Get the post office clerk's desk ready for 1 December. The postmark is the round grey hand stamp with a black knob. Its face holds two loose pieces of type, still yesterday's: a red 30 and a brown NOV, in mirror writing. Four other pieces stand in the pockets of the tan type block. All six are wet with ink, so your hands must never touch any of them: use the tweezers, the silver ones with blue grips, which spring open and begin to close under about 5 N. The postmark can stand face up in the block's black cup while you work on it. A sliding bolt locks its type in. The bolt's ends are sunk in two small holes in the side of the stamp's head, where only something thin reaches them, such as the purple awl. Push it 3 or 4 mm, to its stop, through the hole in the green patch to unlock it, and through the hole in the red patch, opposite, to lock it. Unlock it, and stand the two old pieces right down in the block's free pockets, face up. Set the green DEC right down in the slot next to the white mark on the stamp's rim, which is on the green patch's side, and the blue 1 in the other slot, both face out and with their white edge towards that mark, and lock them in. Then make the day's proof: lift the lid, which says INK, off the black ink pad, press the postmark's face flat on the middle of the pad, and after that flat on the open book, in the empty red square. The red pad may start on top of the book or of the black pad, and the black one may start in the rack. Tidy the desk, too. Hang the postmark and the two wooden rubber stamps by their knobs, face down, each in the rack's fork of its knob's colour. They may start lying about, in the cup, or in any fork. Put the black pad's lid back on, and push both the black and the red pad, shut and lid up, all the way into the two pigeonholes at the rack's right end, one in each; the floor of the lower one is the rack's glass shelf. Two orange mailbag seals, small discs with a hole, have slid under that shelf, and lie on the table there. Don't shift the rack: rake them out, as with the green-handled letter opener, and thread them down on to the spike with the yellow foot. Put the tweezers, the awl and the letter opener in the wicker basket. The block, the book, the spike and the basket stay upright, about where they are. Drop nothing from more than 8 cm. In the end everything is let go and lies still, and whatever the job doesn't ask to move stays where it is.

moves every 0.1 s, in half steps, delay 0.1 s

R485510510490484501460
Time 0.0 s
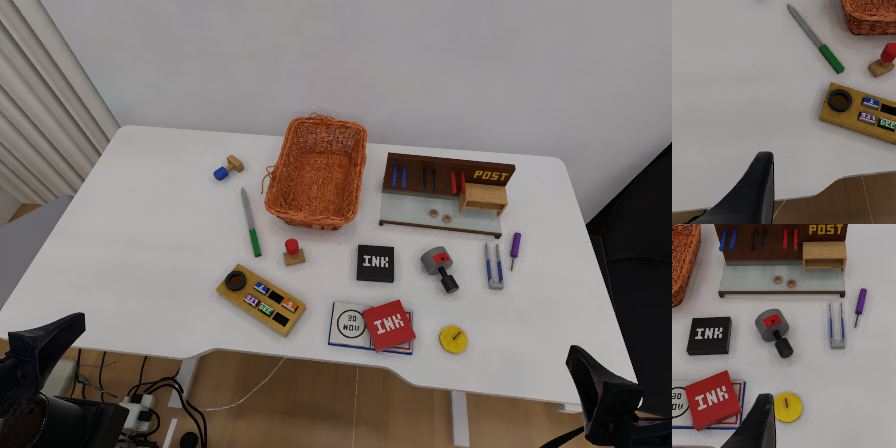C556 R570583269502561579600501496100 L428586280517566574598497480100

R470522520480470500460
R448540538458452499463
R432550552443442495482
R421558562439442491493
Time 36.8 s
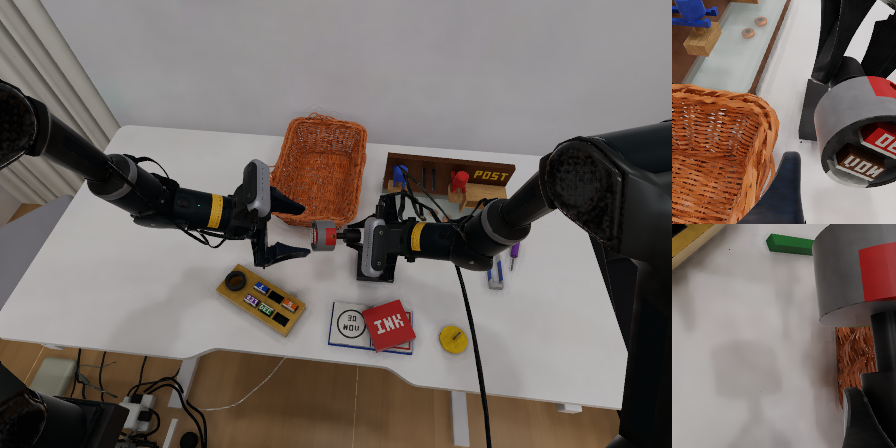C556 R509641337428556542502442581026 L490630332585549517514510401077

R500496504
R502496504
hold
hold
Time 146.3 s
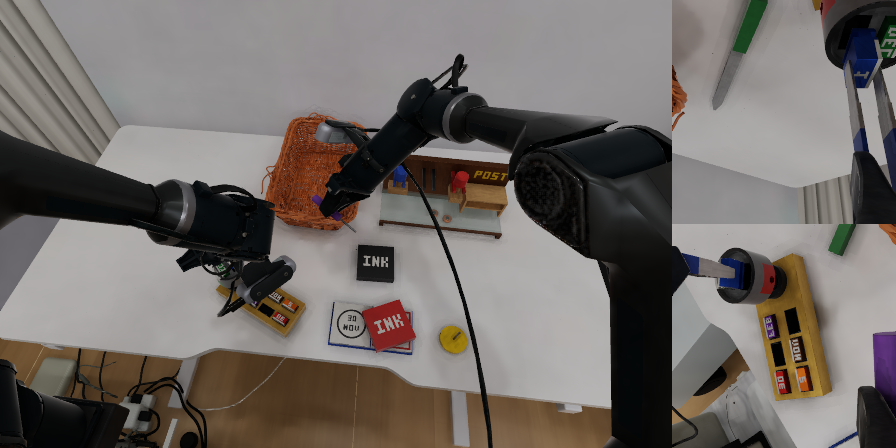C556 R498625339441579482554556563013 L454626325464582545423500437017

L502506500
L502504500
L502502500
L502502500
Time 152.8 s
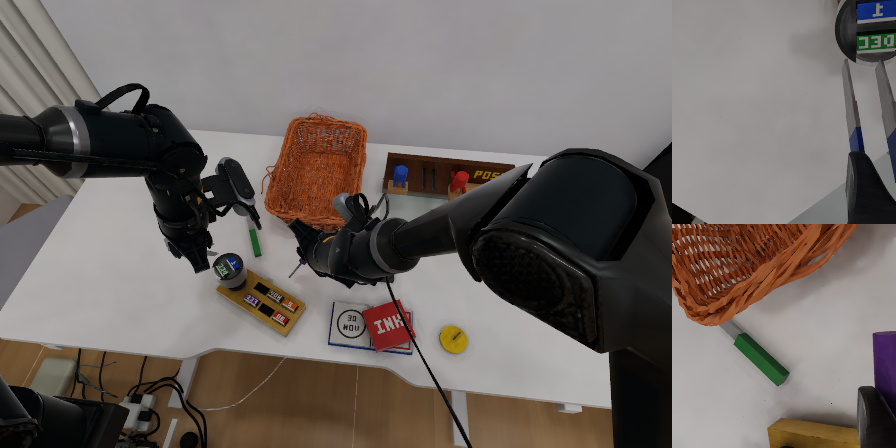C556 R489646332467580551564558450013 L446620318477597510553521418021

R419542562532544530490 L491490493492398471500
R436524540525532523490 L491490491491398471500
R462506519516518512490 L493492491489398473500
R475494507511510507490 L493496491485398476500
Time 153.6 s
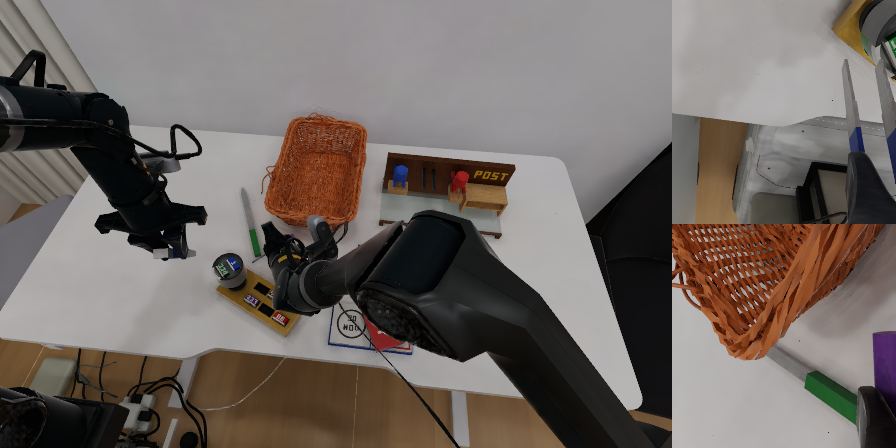C556 R475655341473565571539575447013 L441621316508598485597495523021

R492492501 L492516485468400482500
R492490503506500499490 L494516485466402482500
R492490503506500499490 L494516487464402482500
R492490503506500499490 L495518489462402482500
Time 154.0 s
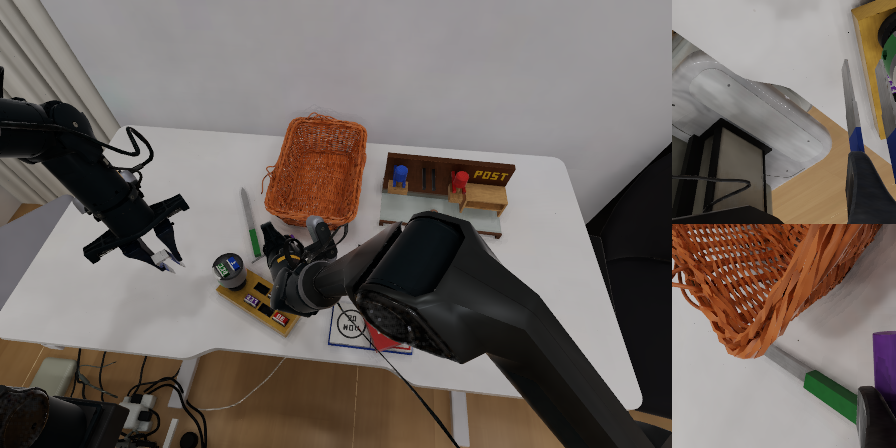C556 R475655341473565571540575447013 L438624314527594477570497572021

R494492503 L495520491457404481500
R496496502 L495520491457404481500
L495520493455406481500
L495520493453408479500
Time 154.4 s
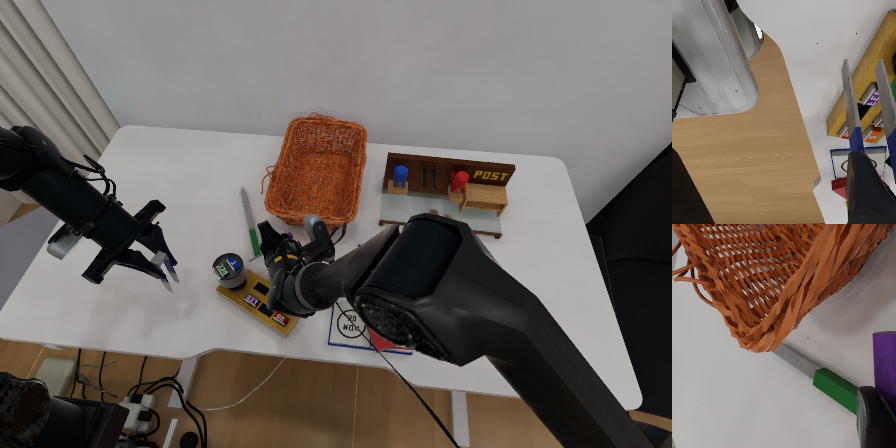C556 R474654341473563573540576448013 L436628313545586476529511595021

L495522495451408480500
L495522495449408478500
L495522495447410476500
L494522497445412474500
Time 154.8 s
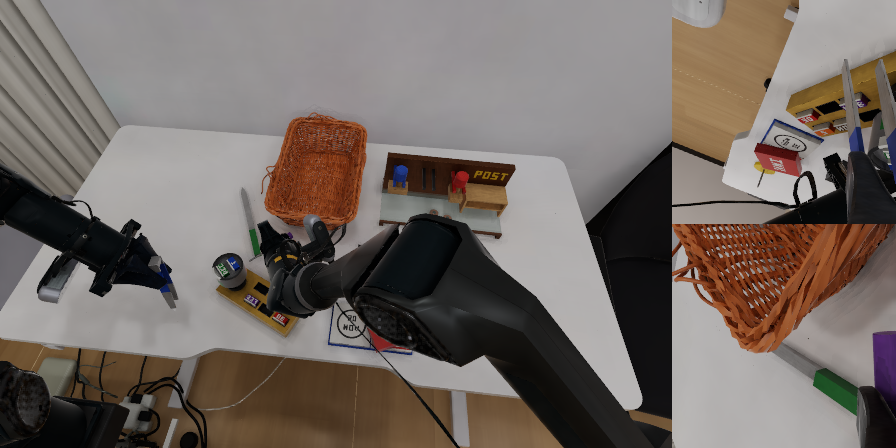C556 R474654341473563573540576448013 L433633312563576482482537591021

L494524499445414474500
L496524498444414472500
L496524498442414471500
L494526499442416469500
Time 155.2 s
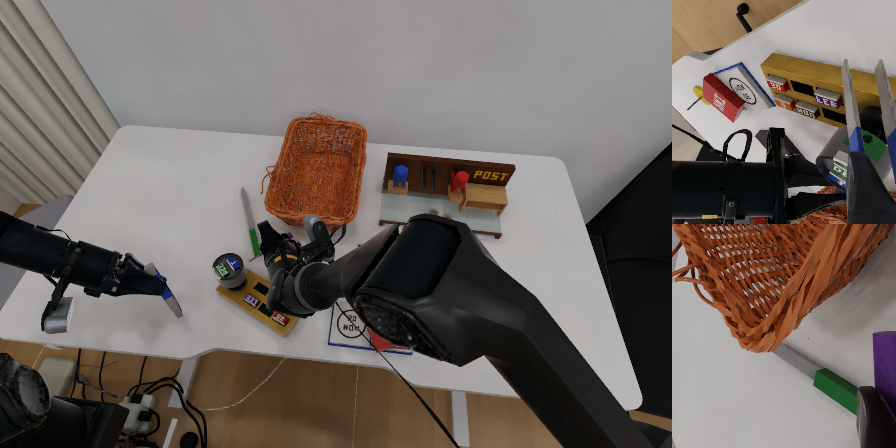C556 R474654341473563573540576449013 L430640310579562497449568552021

L492526501440416467500
L492526503442418467500
L492526503441420465500
L492528503441422463500
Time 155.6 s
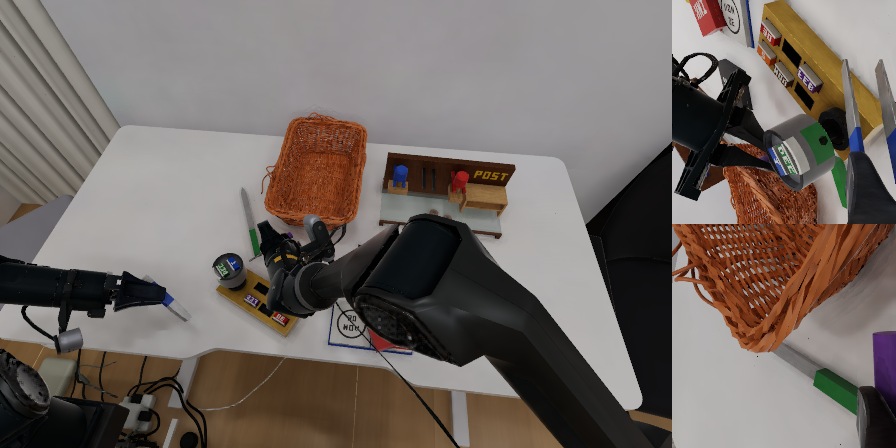C556 R474654341473563573540576449013 L428646309584552513447584507021

L492522503454436467500
L495512505465452474500
L499502506482472484500
L501494508491484491500
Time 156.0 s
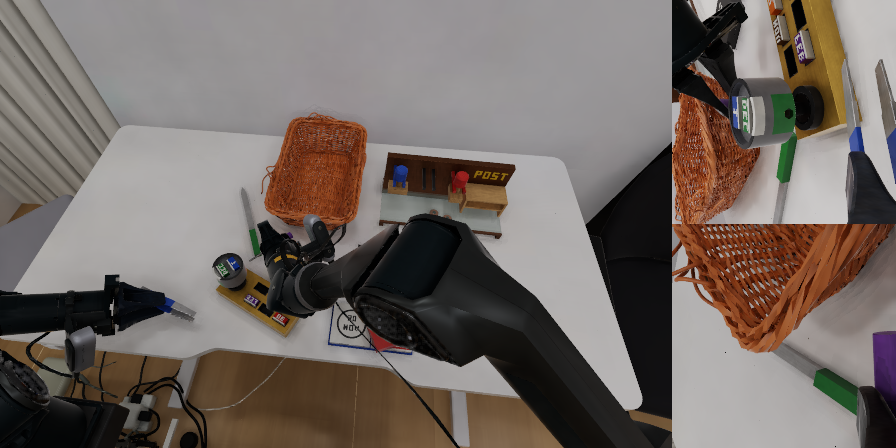C556 R474654341473563573540576449013 L427651308585546528462588470021

L503492508497490492500
L505492505499492494500
L505492505499494494500
L505490505501496494500
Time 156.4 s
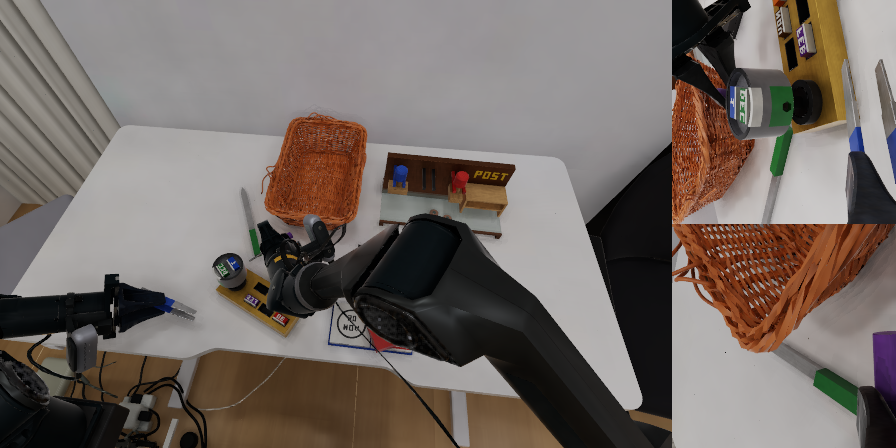C556 R474654341473563573540576449013 L427651308584545530465588466021

L502492504
L500496504
L500498502
hold
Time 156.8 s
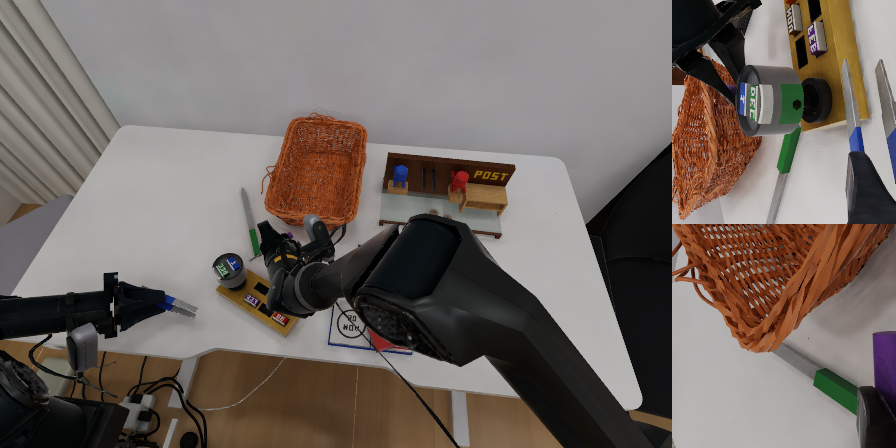C556 R474654341473563573540576449013 L427650308585543531467588467021

hold
R500500498
R498502498
R496502496502500500490
R496500496
R493500495
R493500495502498500490
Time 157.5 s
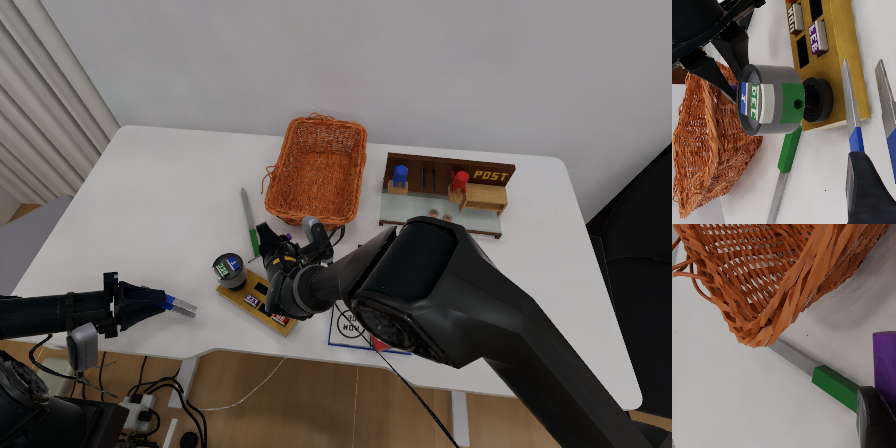C556 R473654341473563573540576449013 L427650308585543531468589467021

R491500495
R493500495504500500490
R494500497
R496500498
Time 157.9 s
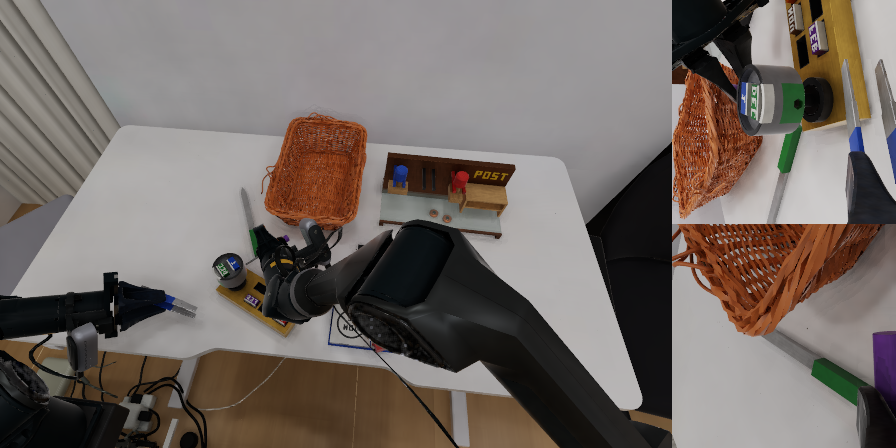C556 R472654340473562574540577450013 L427650308585543531468589467021

hold
R500498500
R498498498
hold
hold
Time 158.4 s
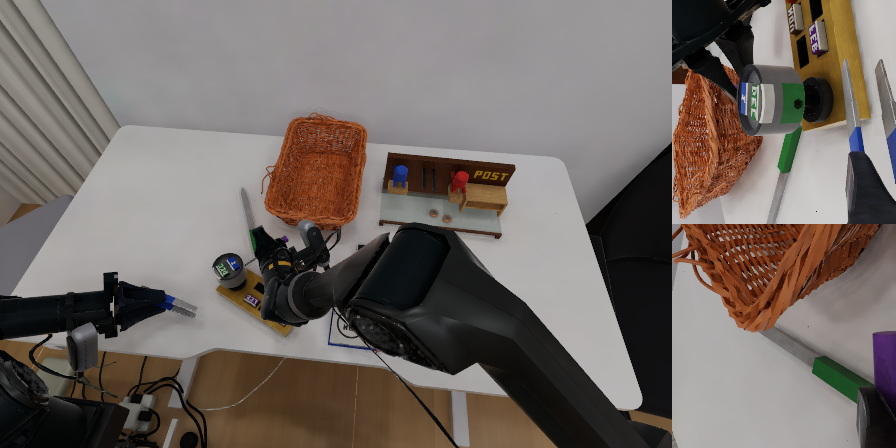C556 R472654339473562574540577450013 L427650308585543531468589467021

hold
R496498498
R496498496
R493500495
R491500493
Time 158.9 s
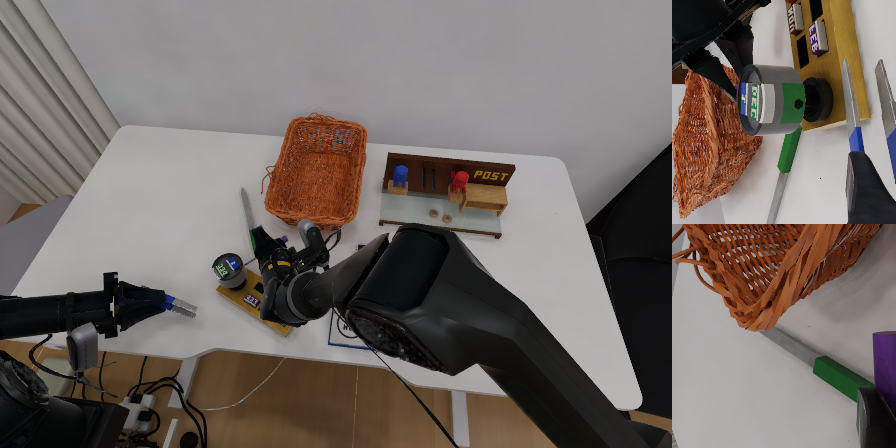C556 R471654339474561574540577451013 L427650308585543531468589467021

R489500491
R489500489
R486502488
R484502486
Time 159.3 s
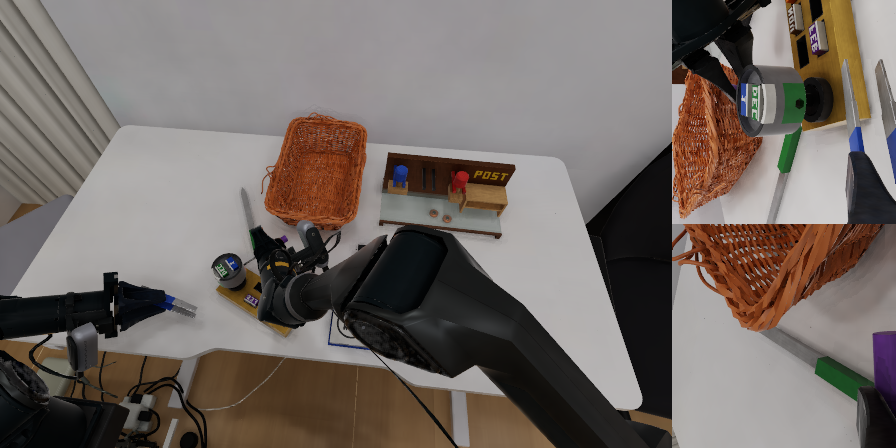C556 R471654339474561575540577450013 L427650308585543531468589467021

R482502486
R482502484
R480502484
R480502482
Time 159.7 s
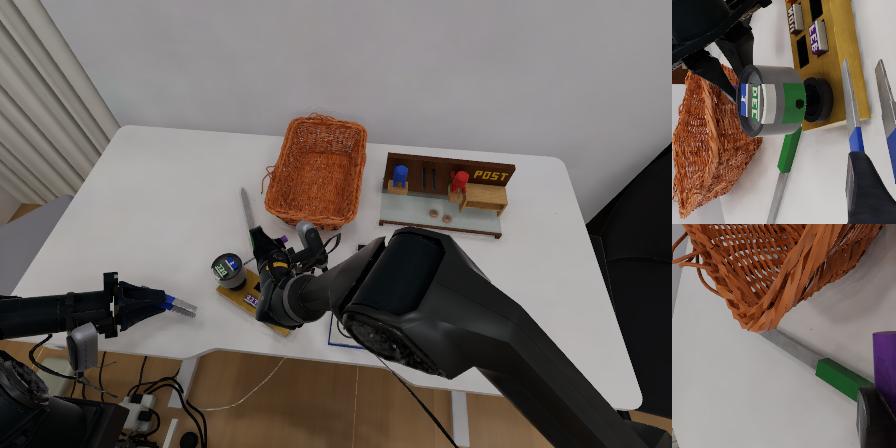C556 R471654339476561576539577450013 L427650308585543531468589467021

R480502482
R480502482498494500490
R480502482498494500490
R480502482498494500490
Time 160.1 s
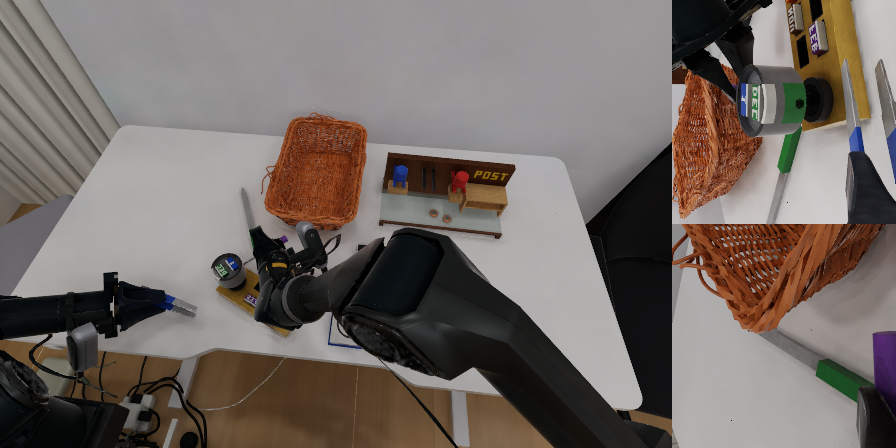C556 R471654339476561576539578450013 L427650308585543531468589467021

R480502484496494500490
R482502484496494500490
R482502484498494502490
R484502486498494502490
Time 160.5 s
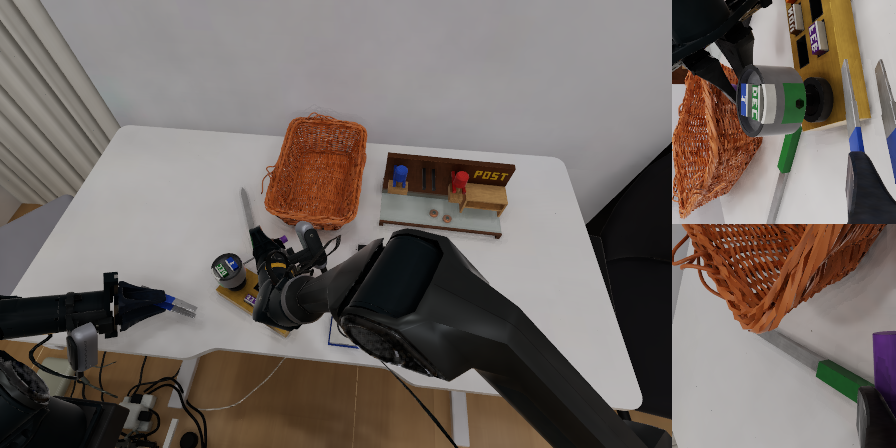C556 R471654340477561576539577450013 L427650308585543531468589467021

R484502488498494502490
R486502488
R489502489
R491502489
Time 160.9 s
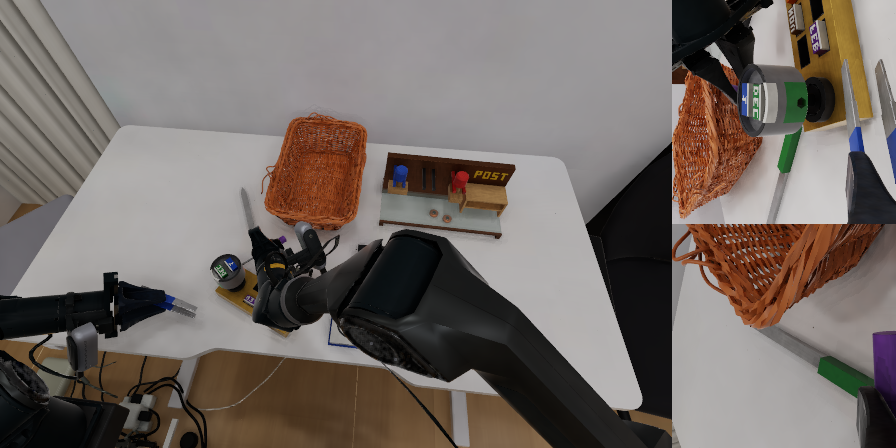C556 R471654339476560576539578451013 L427650308585543531468589467021

R493502491
R495502493
R495504493
R495504493
R497504494
R497504494
R497502494
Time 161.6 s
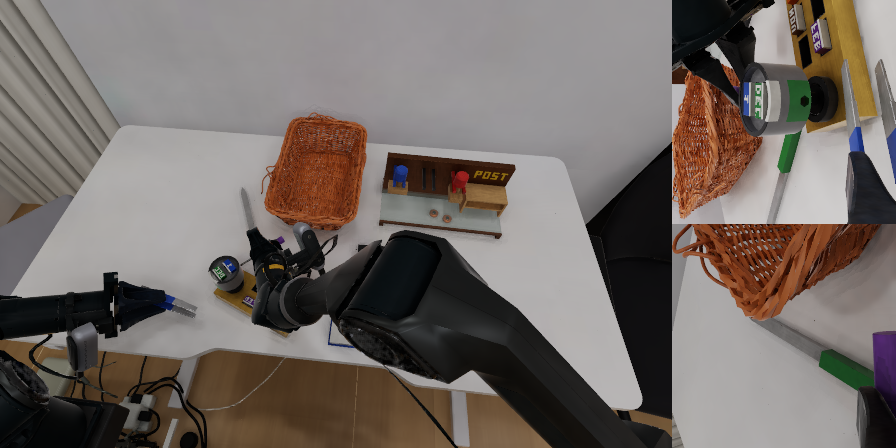C556 R470653339475560576539578451013 L427650308585543531468589467021

R500502496
R500502496
R502504498
R502504500
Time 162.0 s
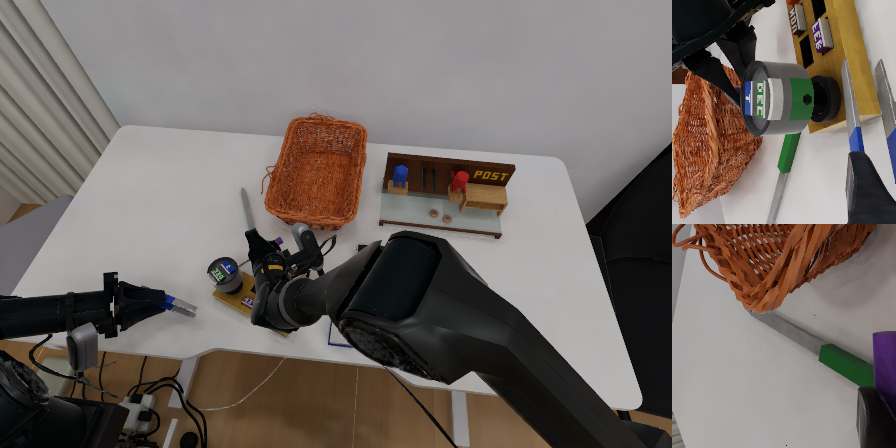C556 R469653338474560575539578451013 L427650308585543531468589466021

R504504500
R504502500
R502502500
R502504500
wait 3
R504502502
R506502503
R511502505
R513502509
R517502510
R520502512
R524502515
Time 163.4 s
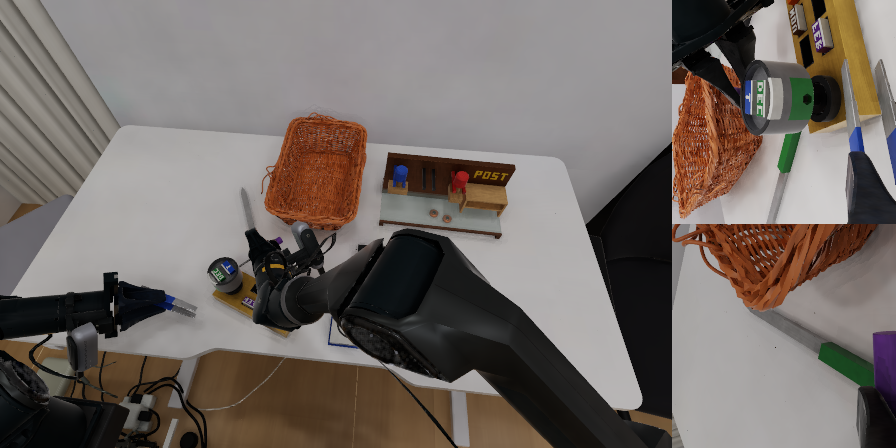C556 R469653338472561574541578452013 L427650308585543531468589466021

R528502519
R529502521502508500490
R538502530504512500490
R538500532504514500490
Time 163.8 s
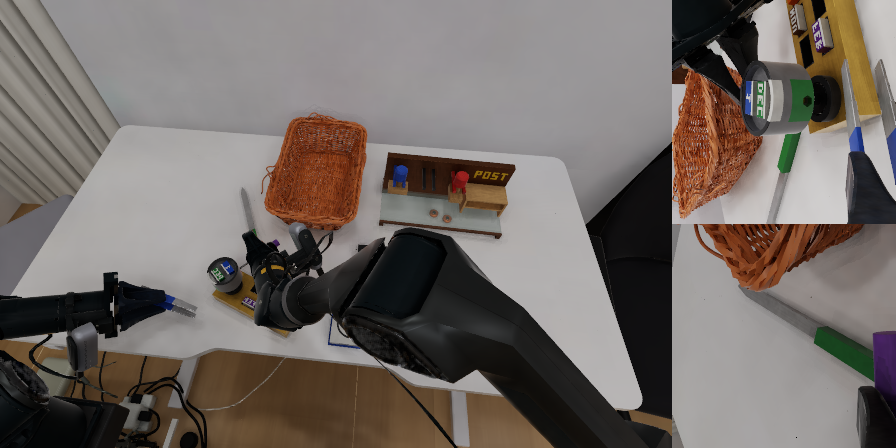C556 R468654337470562572542577452013 L427650308585543531468589466021

R538500530504514500490
R538500530504514500490
R538500530504514500490
R536502528502512500490
R531500526502512500490
R527498525504510500490
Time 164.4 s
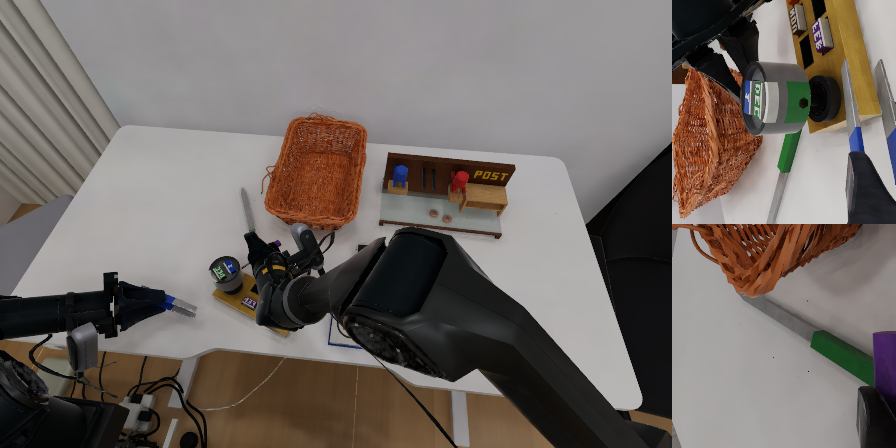C556 R469654337470562572542577451013 L427650308585543531468589466021

R523498521504508500490
R518498516504506500490
R509498509
R501494506
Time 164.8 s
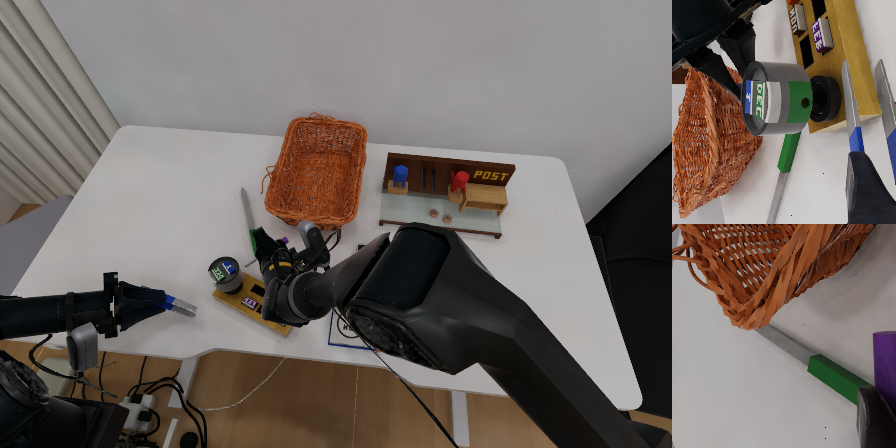C556 R472655339473562574541576450013 L427650308585543531468589466021

R494492501
R494494501
R494494499
R494494499
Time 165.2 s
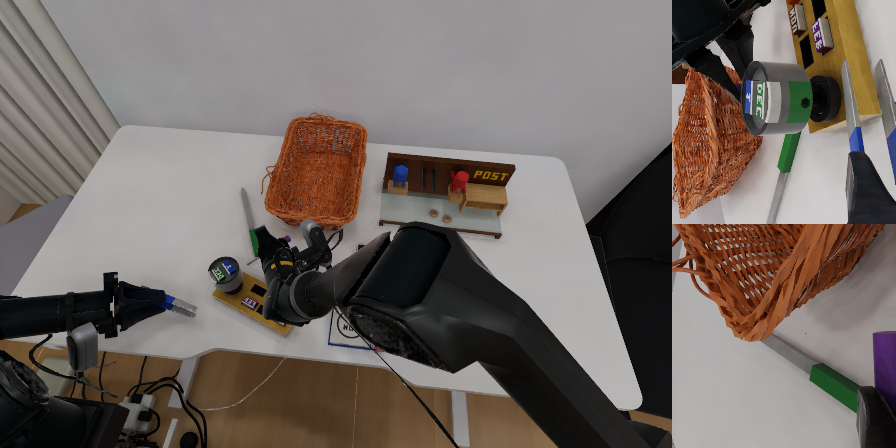C556 R473655340474562574540577450013 L427650308585543531468589466021

R494496499
R494496499
R494496499
R494496501
R496496500
R496496500
R496496500
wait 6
R504500504496498500490
R509502507494498501490
R504504502494498501490
R502506496
R501508492
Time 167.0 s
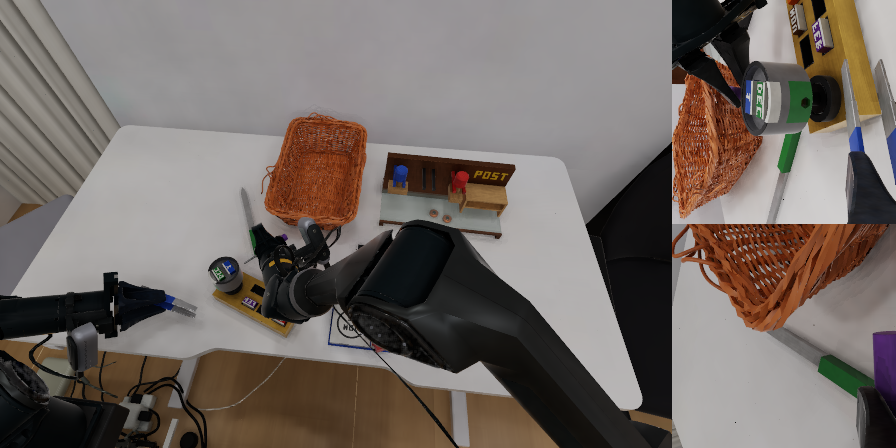C556 R471653340472562574540577451013 L427650308585543531468589466021

R499508492
R499508492
R497508492
R497506492
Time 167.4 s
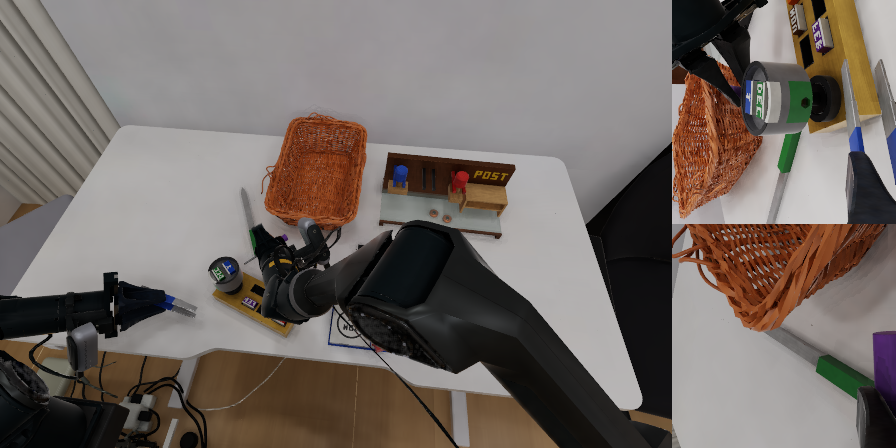C556 R471653340472562574540577450013 L427650308585543531468589466021

R499506494
R501508494
R501508494
R502508496
R502506496
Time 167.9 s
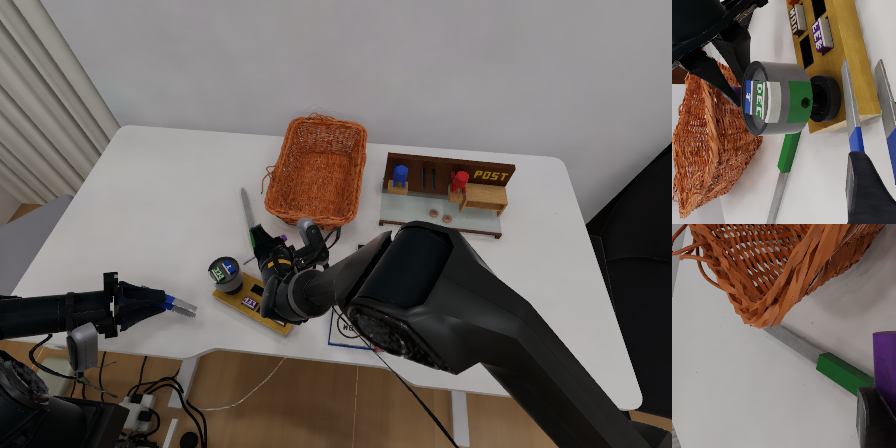C556 R471653340472562573540577450013 L427650308585543531468589466021

R502506496
R502504498
hold
hold
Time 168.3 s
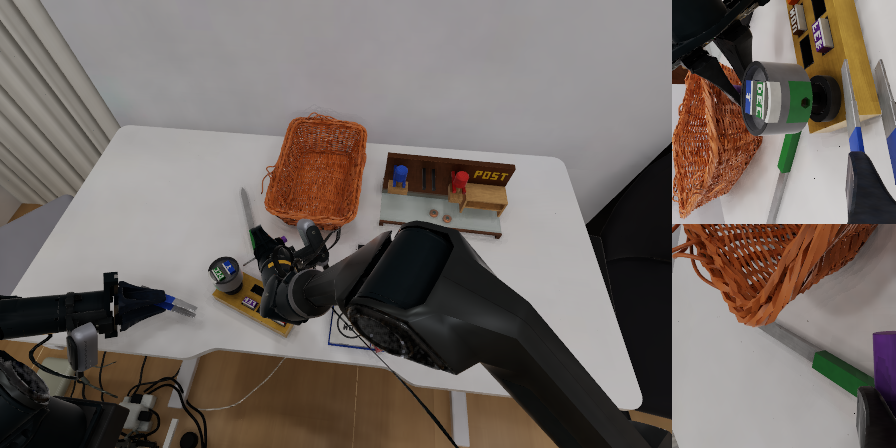C556 R471654339472563573540576449013 L427650308585543531468589466021

R500502498502500498490
hold
R498502498
R498500498504500498490
R496500498505498495490
R494500501507498495490
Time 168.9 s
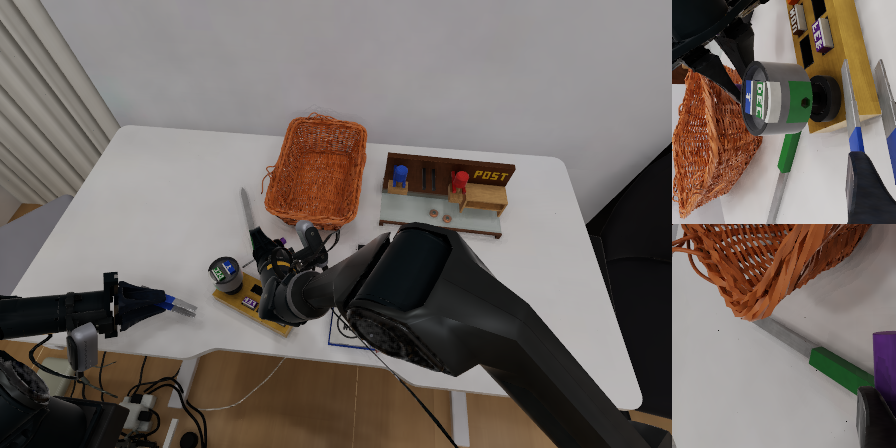C556 R471654338472563572541576450013 L427650308585543531468589466021

R494500501507498495490
R496498502508498497490
R496498502506500497490
R496498502
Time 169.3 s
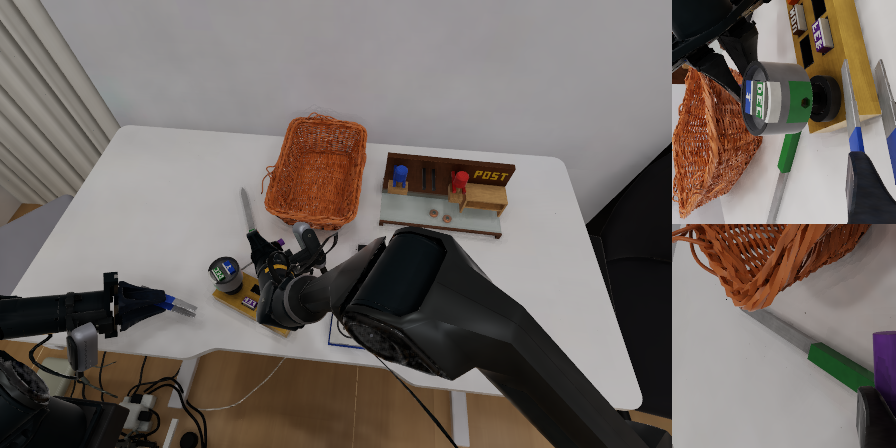C556 R470654338473562573543576452013 L427650308585543531468589466021

R496498502
R496498500
R496498500
R496498500
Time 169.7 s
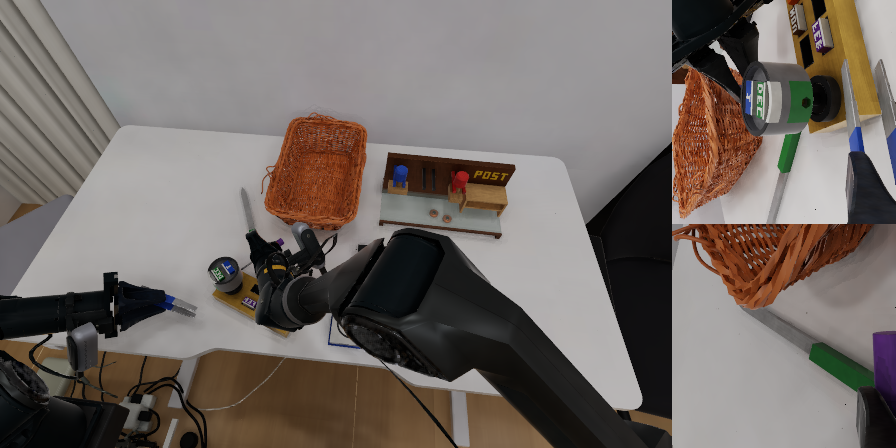C556 R470654338473562574544576453013 L427650308585543531468589466021

R496498498
R496498498
R496498496
R496498496
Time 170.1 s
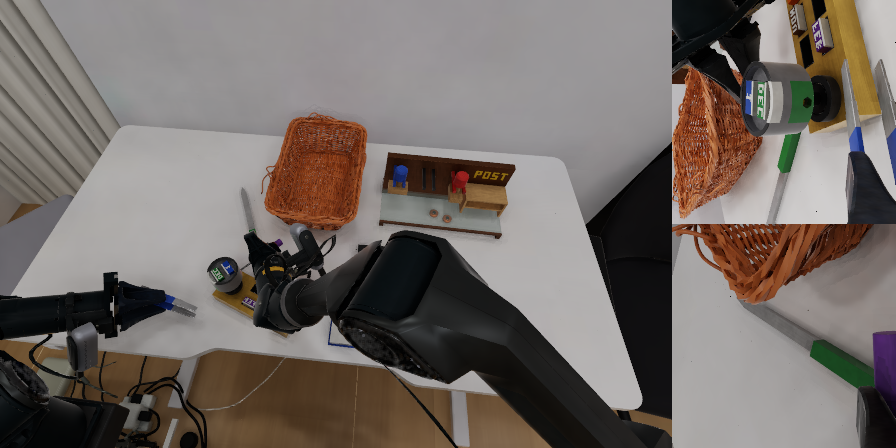C556 R469654337473561574544576453013 L427650308585543531468589466021

R496498496
R494498497
R494498497
R494498497
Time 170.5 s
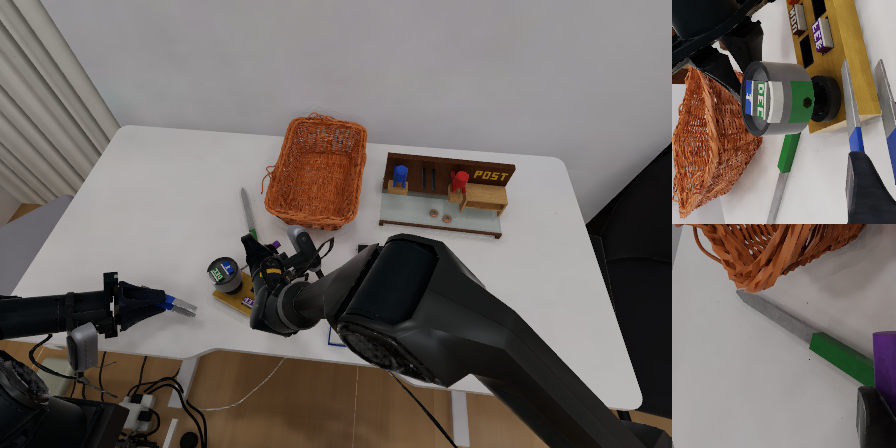C556 R468654336473561574544576453013 L427650308585543531468589466021

R496498496
R496498498
R496496498
R498496500
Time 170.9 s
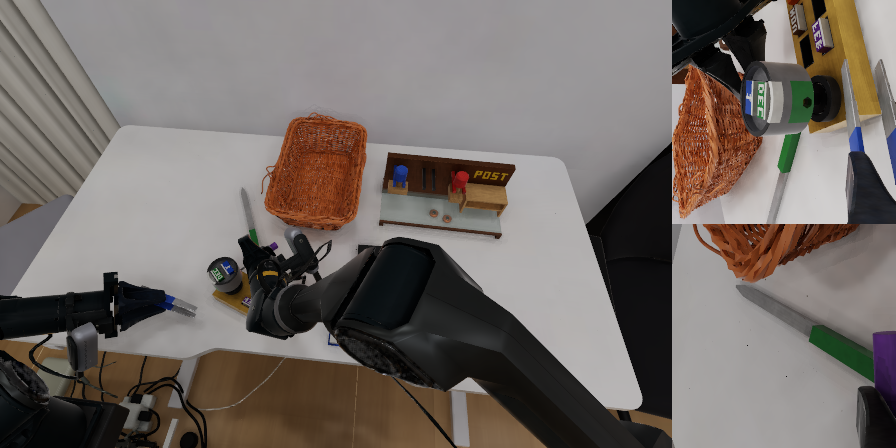C556 R467654336473561574544576453013 L427650308585543531468589466021

R498498500
hold
hold
R500496502
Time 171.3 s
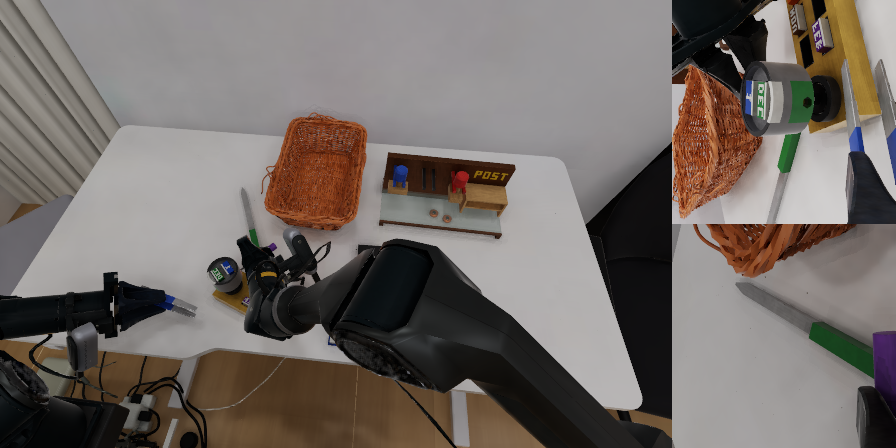C556 R466654335473561574544576453013 L427650308585543531468589466021

R502496502
R502498504
R502498504
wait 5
R504498504
R507498505
R509498507
R509498509
R511498511
R513498511
R515498508
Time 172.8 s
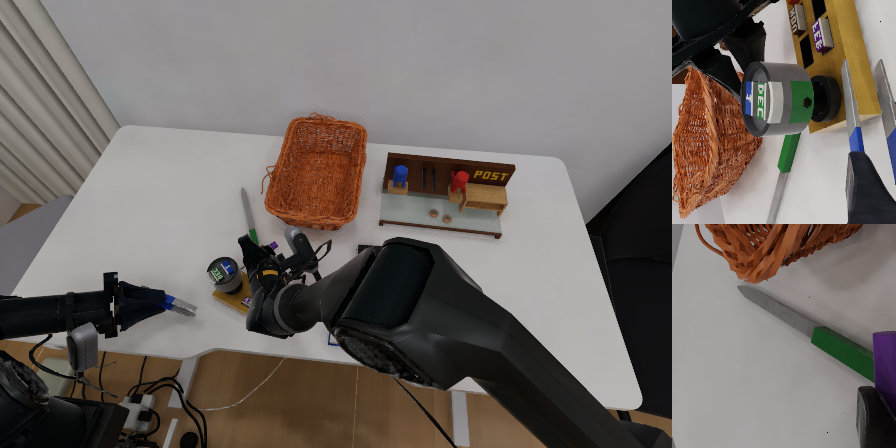C556 R467654337473561575544577454013 L427650308585543531468589466021

R513498509
R513500509
R513500509
R515500508
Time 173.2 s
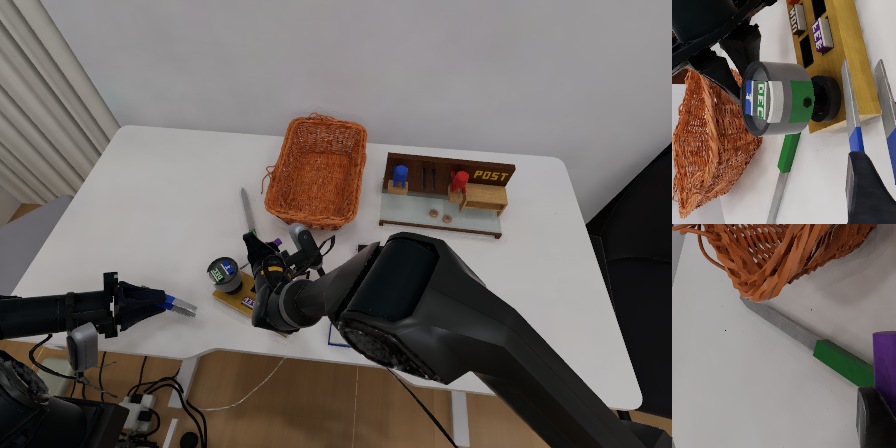C556 R469654338473560575544577454013 L427650308585543531468589466021

R517502508
R517506506
R517508504
R512508499
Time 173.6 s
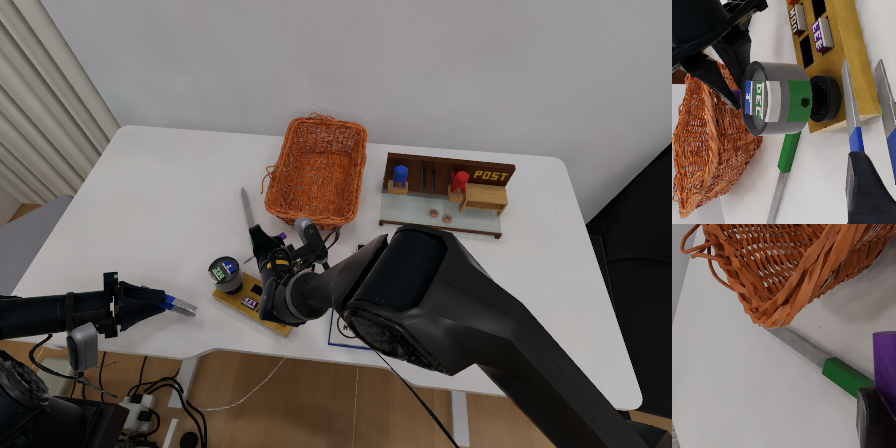C556 R471653341473560576543578454013 L427650308585543531468589466021

R505508495
R503508494
R503510492
R503510492
R503508494
R503508494
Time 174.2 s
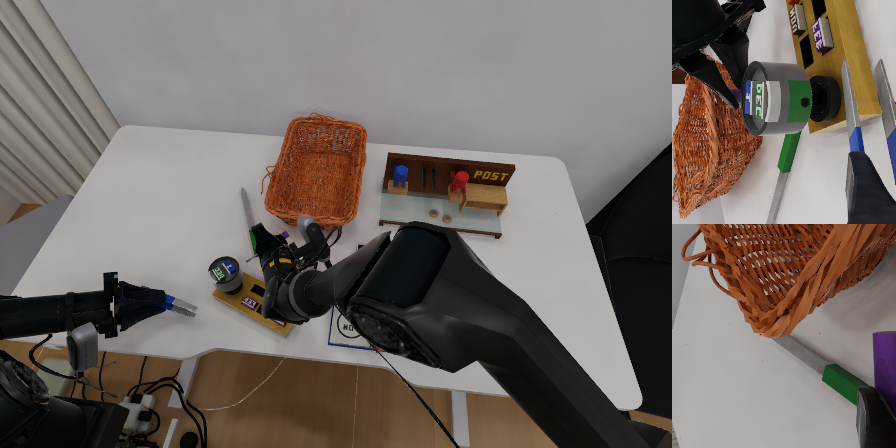C556 R472653341473560576543578454013 L427650308585543531468589466021

R501506494
R500504496
hold
hold
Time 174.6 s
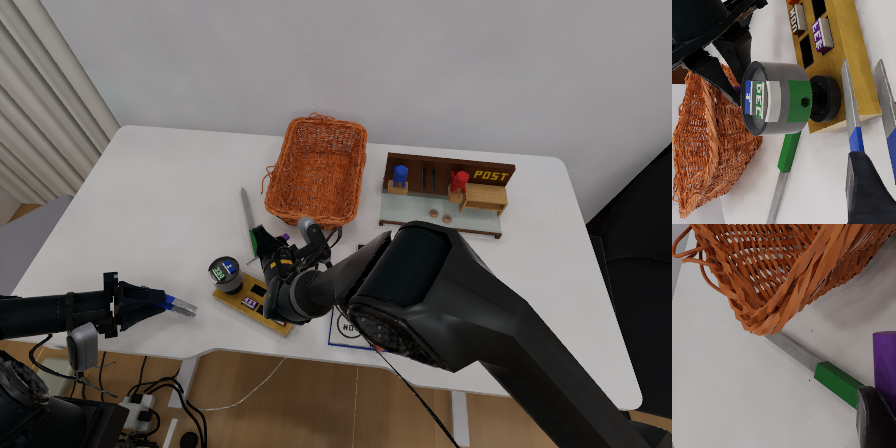C556 R472654340473561575544577453013 L427650308585543531468589466021

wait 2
R505502505497500506490 L499498508513512507500
R509504509491500511490 L500498516526526513500
R502502502493500511490 L497496529545548523500
R495502495497502506490 L498492536558564529500
